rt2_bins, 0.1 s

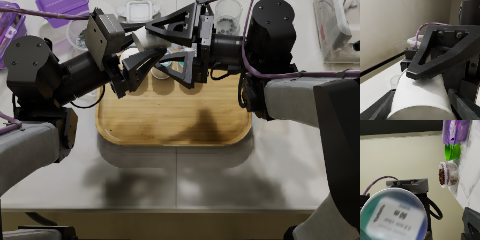R 328 42 204, 13 99 -3, -7 -2 -100, 88. L 327 51 219, 51 -86 0, -86 -51 0, 48. Camera -2 2 704, 37 0 -93, 0 -100 0

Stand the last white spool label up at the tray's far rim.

0 128 128 129 128 128 128 6 128 128 128 128 128 128 156
